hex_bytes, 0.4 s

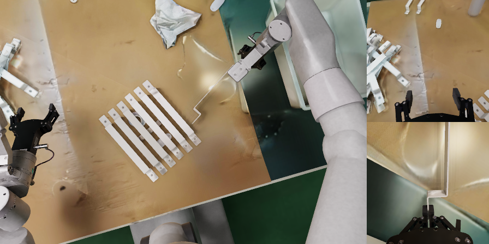R 242 835 245, -13 98 -14, -74 -1 67, 2. L -342 671 69, -11 60 80, 99 0 14, 71. Camera 874, 4 100 6, 100 -4 0

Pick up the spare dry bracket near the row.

7A186E8348177C37ADFFF800800800800800800000
